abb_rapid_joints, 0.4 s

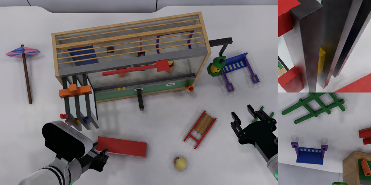R joints 43 76 -39 106 -56 -87 -215, 321 -242 142, 82 28 -50, -38 92 -11, 34. L joints -73 -89 27 -117 12 56 43, 252 108 75, 38 -32 -87, -54 -84 7, 23. Camera 156 4 868, 30 0 -96, -1 -100 0
T_ROB_R: MoveAbsJ [42.8,76.3,-39.4,106.1,-56.2,-87.5,-215.2], vmax, fine, tool0;
T_ROB_R: g_MoveTo 33.9;
T_ROB_L: MoveAbsJ [-73.0,-88.7,27.5,-117.0,12.1,56.3,43.3], vmax, fine, tool0;
T_ROB_L: g_MoveTo 22.8;

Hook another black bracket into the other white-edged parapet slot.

T_ROB_R: g_MoveTo 34.6;
T_ROB_L: MoveAbsJ [-61.4,-79.7,35.7,-111.5,41.6,50.2,41.6], vmax, fine, tool0;
T_ROB_L: g_MoveTo 17.6;
